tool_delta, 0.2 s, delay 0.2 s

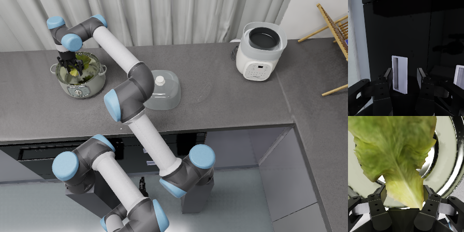R -533 1052 895, 0 98 -17, 95 -6 -32, 61. L -196 1604 461, -6 49 87, -4 -87 49, 42. Camera 1917, 0 86 51, 100 0 0

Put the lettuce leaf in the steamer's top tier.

R500502473500500500460 L500500500500500500501
